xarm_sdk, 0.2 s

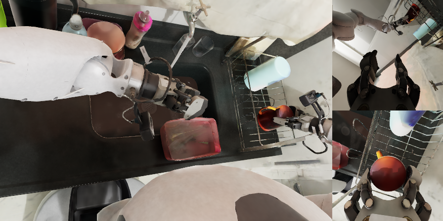R 280 -582 171, 52 19 -83, 34 -94 0, 90. L 280 -95 313, -27 -96 1, 79 -23 -57, 45. Camera 146 201 720, 24 -44 -86, -11 -90 43
right.set_servo_cartesian([280.2, -581.8, 170.9, -179.9, -34.0, 20.0])
right.set_gripper_position(636)
left.set_servo_cartesian([280.2, -94.7, 312.7, -88.8, 55.0, 165.1])
left.set_gripper_position(314)

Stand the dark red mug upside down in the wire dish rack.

right.set_servo_cartesian([280.1, -581.6, 166.4, -179.9, -34.0, 20.0])
right.set_gripper_position(353)
left.set_servo_cartesian([280.3, -94.7, 312.8, -88.8, 55.0, 165.0])
